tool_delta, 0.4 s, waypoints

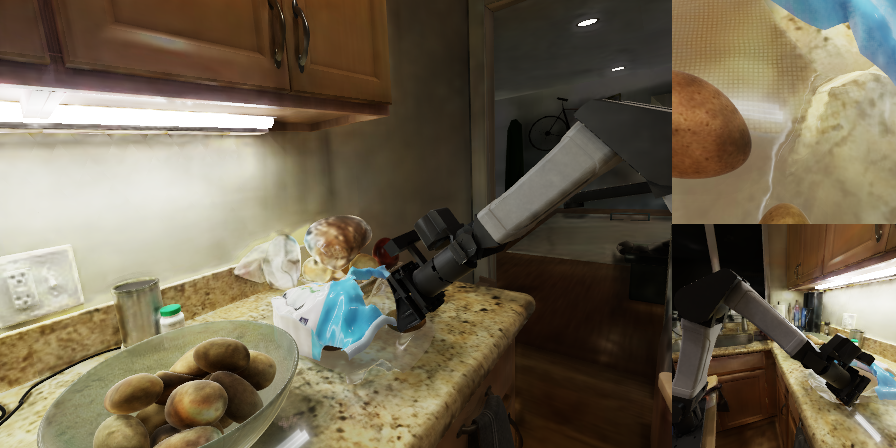R 118 324 630, -58 64 50, 65 0 76, 43. Camera 343, -2 17 99, 100 9 0

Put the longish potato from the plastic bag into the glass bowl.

R518500462501499498457
